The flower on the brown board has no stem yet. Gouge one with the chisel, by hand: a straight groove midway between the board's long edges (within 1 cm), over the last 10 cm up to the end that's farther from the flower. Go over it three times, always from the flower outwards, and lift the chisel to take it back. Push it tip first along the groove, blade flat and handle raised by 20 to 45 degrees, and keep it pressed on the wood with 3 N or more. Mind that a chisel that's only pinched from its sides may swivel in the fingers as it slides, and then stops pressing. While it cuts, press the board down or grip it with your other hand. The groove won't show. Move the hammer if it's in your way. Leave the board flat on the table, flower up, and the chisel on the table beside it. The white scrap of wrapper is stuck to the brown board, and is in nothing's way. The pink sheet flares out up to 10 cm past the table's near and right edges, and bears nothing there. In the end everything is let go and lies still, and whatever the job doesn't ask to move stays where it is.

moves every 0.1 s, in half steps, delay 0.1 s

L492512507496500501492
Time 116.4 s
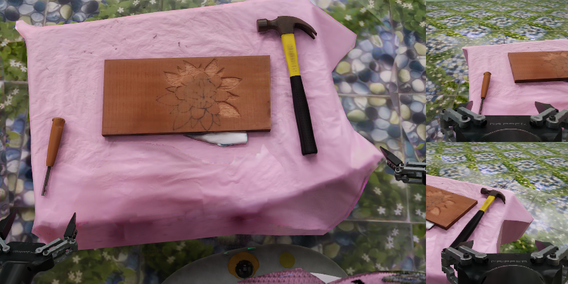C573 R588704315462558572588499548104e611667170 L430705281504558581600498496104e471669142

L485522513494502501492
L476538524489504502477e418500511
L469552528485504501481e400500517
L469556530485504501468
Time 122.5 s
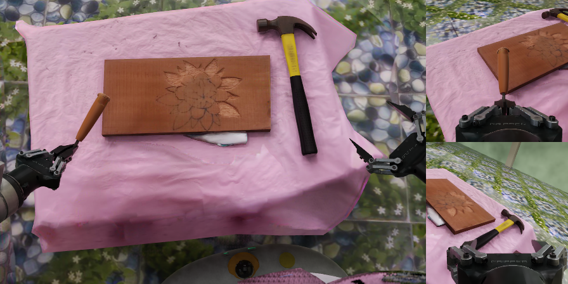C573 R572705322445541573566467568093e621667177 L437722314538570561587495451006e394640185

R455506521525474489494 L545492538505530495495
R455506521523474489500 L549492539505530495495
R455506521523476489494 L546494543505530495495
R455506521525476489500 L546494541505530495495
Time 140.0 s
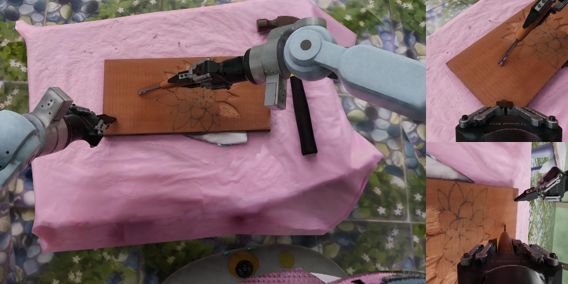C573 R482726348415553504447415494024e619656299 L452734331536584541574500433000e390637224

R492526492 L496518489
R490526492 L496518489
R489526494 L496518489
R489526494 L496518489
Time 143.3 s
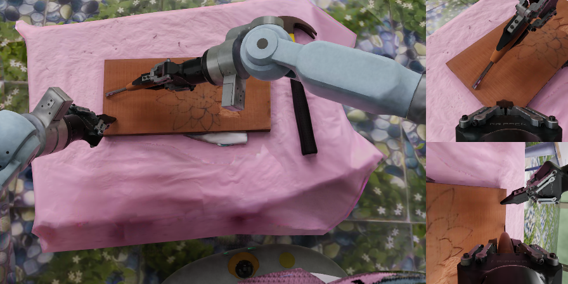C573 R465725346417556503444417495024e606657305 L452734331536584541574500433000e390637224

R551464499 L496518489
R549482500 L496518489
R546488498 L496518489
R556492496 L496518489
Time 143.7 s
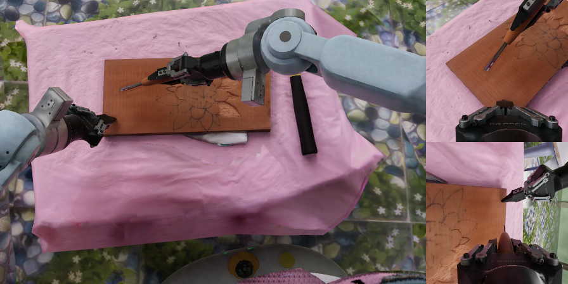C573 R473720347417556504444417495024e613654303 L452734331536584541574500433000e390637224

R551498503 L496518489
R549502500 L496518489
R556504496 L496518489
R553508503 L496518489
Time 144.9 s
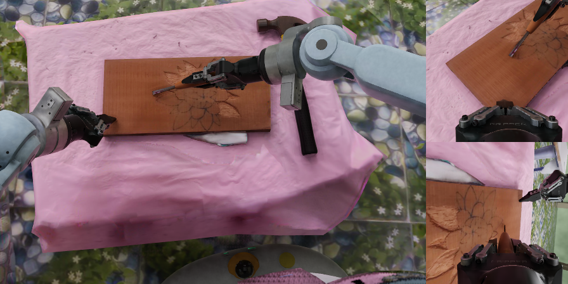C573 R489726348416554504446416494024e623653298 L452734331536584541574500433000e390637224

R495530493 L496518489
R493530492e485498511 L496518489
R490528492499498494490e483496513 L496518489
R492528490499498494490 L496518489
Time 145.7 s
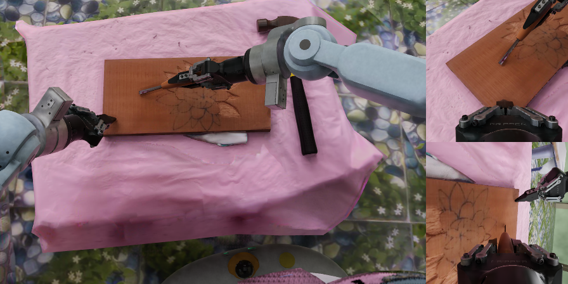C573 R482726348415553503447415494024e618654301 L452734331536584541574500433000e390637224

R492528492 L496518489
R492528492499500494490 L496518489
R492528492497500493490 L496518489
R492526492497500493490 L496518489
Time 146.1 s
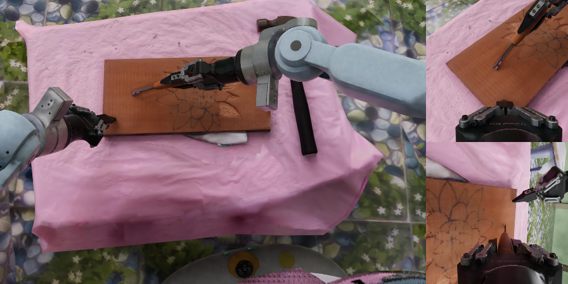C573 R478726347415553503447415494024e615655302 L452734331536584541574500433000e390637224

R491526494499500494490 L496518489
R491528494 L496518489
R491528494 L496518489
R491526494 L496518489
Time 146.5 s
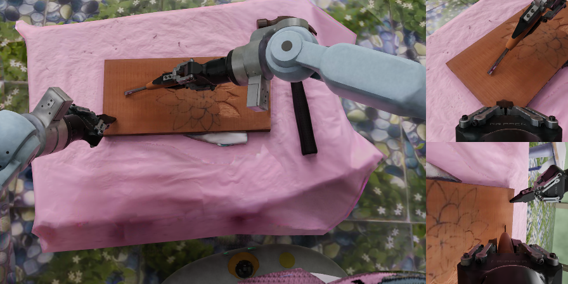C573 R474727347415553503447415494024e612656303 L452734331536584541574500433000e390637224

R491526494499500494490 L496518489
R491526494499498494490 L496518489
R491526494499498494490 L496518489
R491526494 L496518489
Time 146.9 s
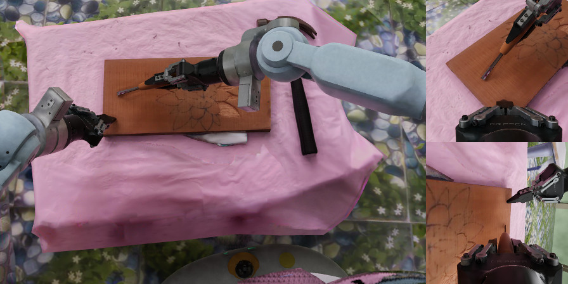C573 R470727347415553503447415494024e609656304 L452734331536584541574500433000e390637224

R489526494 L496518489
R489526494 L496518489
R493526494 L496518489
R497526495 L496518489
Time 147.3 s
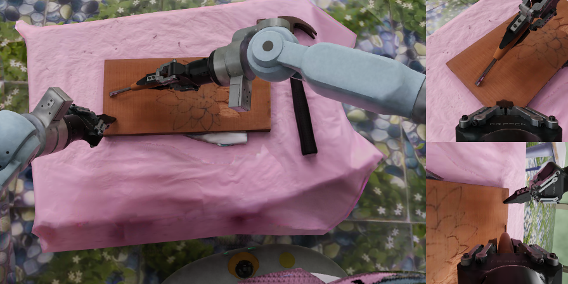C573 R466727347415553503447415494024e606657305 L452734331536584541574500433000e390637224

R497526495 L496518489
R499526496 L496518489
R499526494 L496518489
R499526496 L496518489
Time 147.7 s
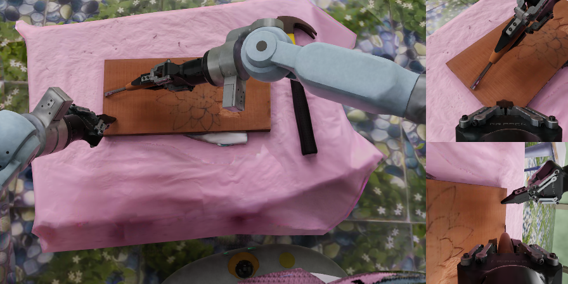C573 R463727347415553503447415494024e604658305 L452734331536584541574500433000e390637224

R501526494 L496518489
R507526495 L496518489
R511524496 L496518489
R511524496 L496518489
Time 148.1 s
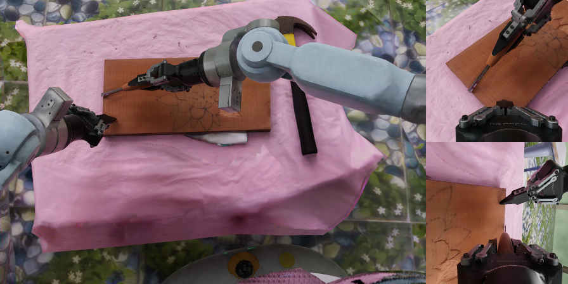C573 R462727347415553503447416494024e603658306 L452734331536584541574500433000e390637224

R511524496 L496518489
R511524496 L496518489
R511524496 L496518489
R511524496 L496518489
R511524496 L496518489
R511512496 L496518489
R511498496 L496518489
R511480496 L496518489
R510462500 L496518489
R531460501 L496518489
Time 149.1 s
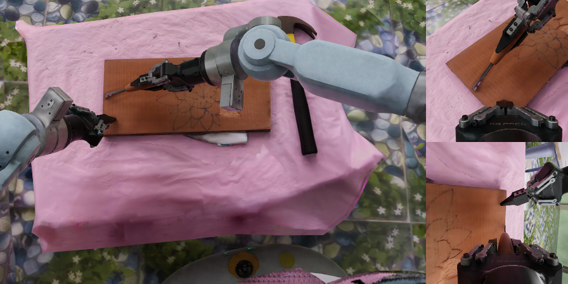C573 R463726346417556502444417494024e604657306 L452734331536584541574500433000e390637224

R553462499 L496518489
R549482498 L496518489
R547488498 L496518489
R556490496 L496518489
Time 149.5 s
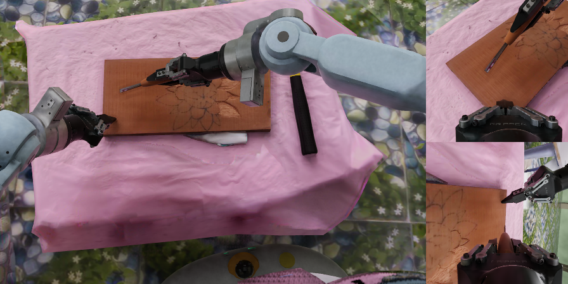C573 R473720346417556503444417494024e613653304 L452734331536584541574500433000e390637224

R553498503 L496518489
R549502498e535500479 L496518489
R556504496 L496518489
R553508503 L496518489
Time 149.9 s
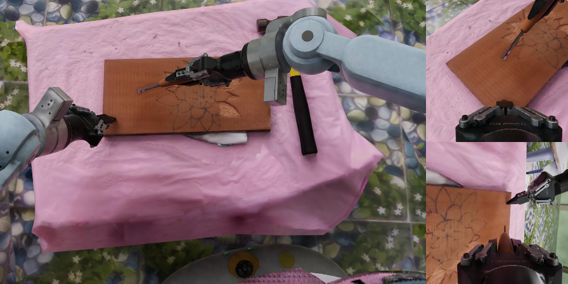C573 R482719346417556502444417494024e620651301 L452734331536584541574500433000e390637224

R527514500 L496518489
R513520495 L496518489
R511532498 L496518489
R508536500 L496518489
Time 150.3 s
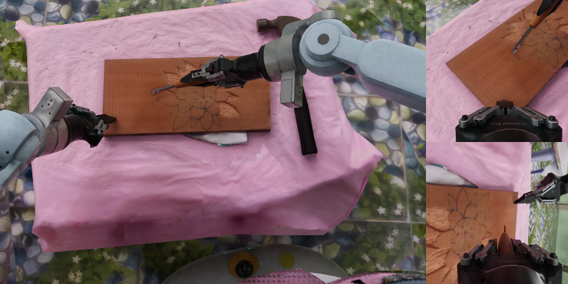C573 R490723347417555503445417494024e624651298 L452734331536584541574500433000e390637224

R500536498 L496518489
R500536498 L496518489
R498530498 L496518489
R499532496e490498508 L496518489
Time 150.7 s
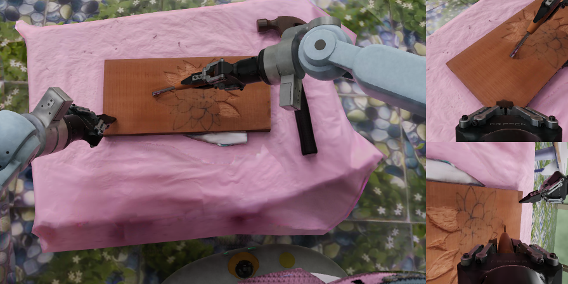C573 R489726347416554503446416494024e623653298 L452734331536584541574500433000e390637224

R495530493e487496512 L496518489
R493528492497498493490 L496518489
R492528492497498493490 L496518489
R492528492 L496518489
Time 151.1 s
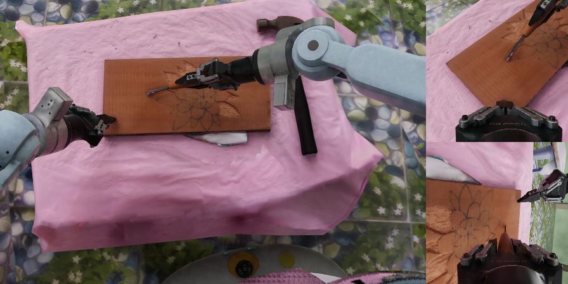C573 R486727347415553503447415494024e620652300 L452734331536584541574500433000e390637224

R492528492 L496518489
R492528492 L496518489
R492528492 L496518489
R492528492 L496518489
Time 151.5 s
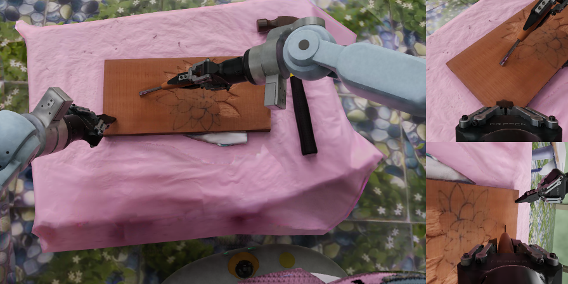C573 R482727347415553502447415494024e618653301 L452734331536584541574500433000e390637224

R490528492 L496518489
R492528492 L496518489
R492528492 L496518489
R491526494 L496518489
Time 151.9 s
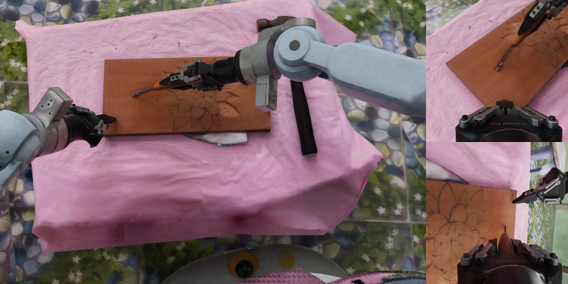C573 R478727347415553502447415494024e615654302 L452734331536584541574500433000e390637224

R491526494 L496518489
R491526494 L496518489
R491528494 L496518489
R491526494 L496518489
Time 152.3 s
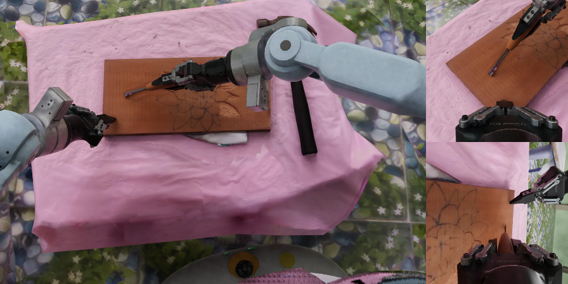C573 R473727347415553502447415494024e612655303 L452734331536584541574500433000e390637224

R491526494 L496518489
R491526494 L496518489
R491526494 L496518489
R491526494 L496518489
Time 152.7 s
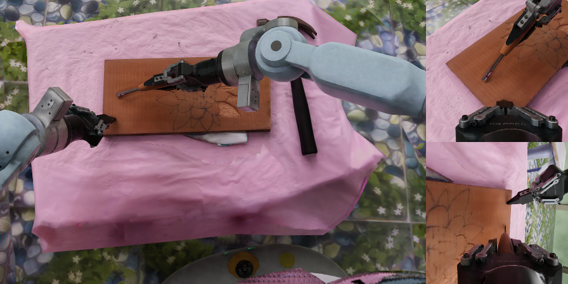C573 R470727346415553502447415494024e609656304 L452734331536584541574500433000e390637224

R491526494 L496518489
R491526494 L496518489
R493526494 L496518489
R495526495 L496518489
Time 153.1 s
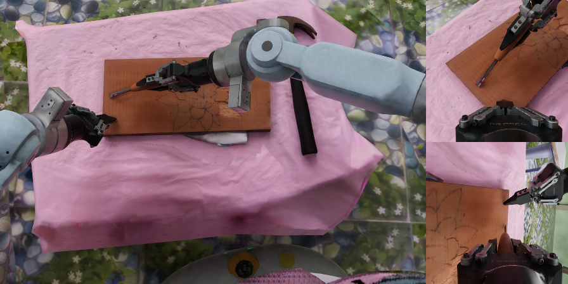C573 R465727346415553502447416494024e606657305 L452734331536584541574500433000e390637224

R497526495 L496518489
R499526496 L496518489
R499526496 L496518489
R499526496 L496518489
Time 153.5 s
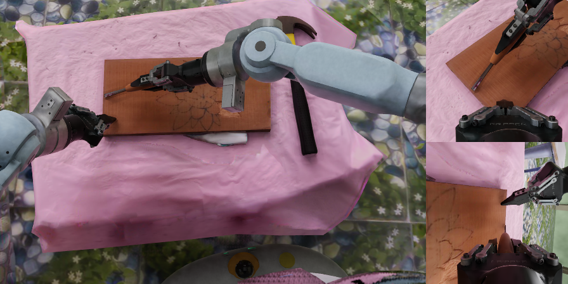C573 R463727346415553502447416494024e604657306 L452734331536584541574500433000e390637224

R503526497 L496518489
R507526495 L496518489
R511524496 L496518489
R511524496 L496518489
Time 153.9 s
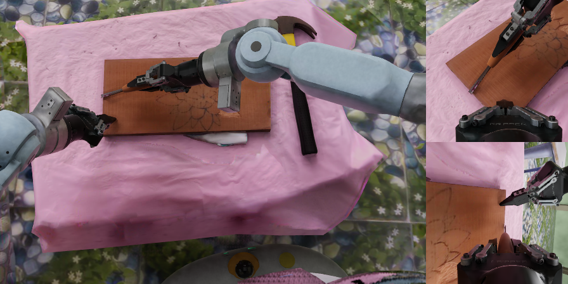C573 R461727346415553502447416494024e602657306 L452734331536584541574500433000e390637224

R511524496 L496518489
R511524496 L496518489
R511524496 L496518489
R511524496 L496518489
R511524496 L496518489
R511510496 L496518489
R511496496 L496518489
R515468497 L496518489
R516444499 L496518489
R504450501 L496518489
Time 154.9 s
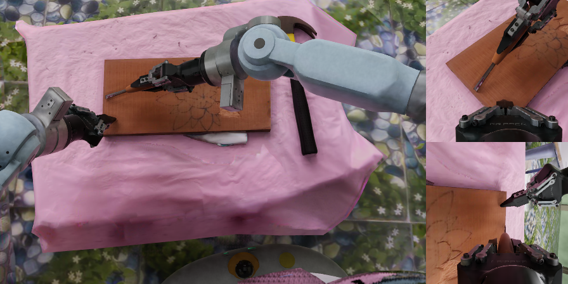C573 R463726345417556502444417495024e604656306 L452734331536584541574500433000e390637224

R497472493495504505490 L496496489e497482503
R503494484487508505490 L496472489e494472499
R509496477480512506490 L483448482498500502519
R509492475478514506490 L477434483500502500519
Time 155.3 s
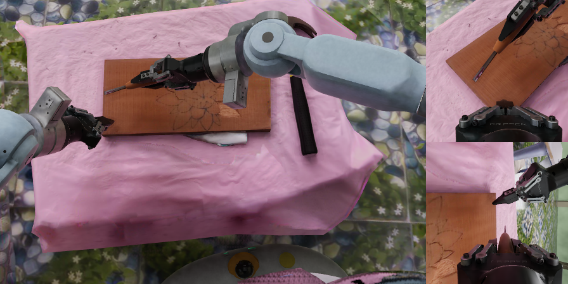C573 R465719344416554502446416502024e608655306 L451731329536585539575499433001e389634223

R506492475480512506490 L473440482500500500516
R505492477480510506490e517522479 L464454476502500500540
R507494477478512506490e517524477 L455464464500500500538
R509494477478512506490 L445470459500500502529
